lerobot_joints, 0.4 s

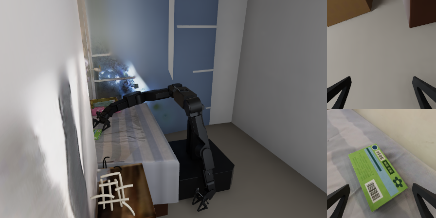R joints -81 10 87 -35 -80 22 28, 830 -5 49, 55 60 -58, 74 -67 1, 99. L joints -8 -19 7 1 -4 0 59, 156 455 -492, 79 20 -58, 0 -95 -32, 99. Torso joints 253. Base. Camera 717 1547 796, -25 -90 -37, -96 27 0
{"right_j1.pos": -80.6, "right_j2.pos": 9.7, "right_j3.pos": 87.1, "right_j4.pos": -35.0, "right_j5.pos": -80.1, "right_j6.pos": 22.4, "right_j7.pos": 27.5, "right_grip.pos": 99, "left_j1.pos": -8.4, "left_j2.pos": -19.0, "left_j3.pos": 7.0, "left_j4.pos": 0.6, "left_j5.pos": -4.3, "left_j6.pos": -0.4, "left_j7.pos": 59.4, "left_grip.pos": 99, "t1.pos": 252.7, "forward.pos": 0.0, "left.pos": 0.0, "turn_left.pos": 0.0}

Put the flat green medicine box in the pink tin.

{"right_j1.pos": -80.6, "right_j2.pos": 7.9, "right_j3.pos": 87.2, "right_j4.pos": -31.4, "right_j5.pos": -80.1, "right_j6.pos": 24.0, "right_j7.pos": 27.1, "right_grip.pos": 100, "left_j1.pos": -8.4, "left_j2.pos": -19.0, "left_j3.pos": 7.0, "left_j4.pos": 0.6, "left_j5.pos": -4.3, "left_j6.pos": -0.4, "left_j7.pos": 59.4, "left_grip.pos": 99, "t1.pos": 252.7, "forward.pos": 0.0, "left.pos": 0.0, "turn_left.pos": 0.0}
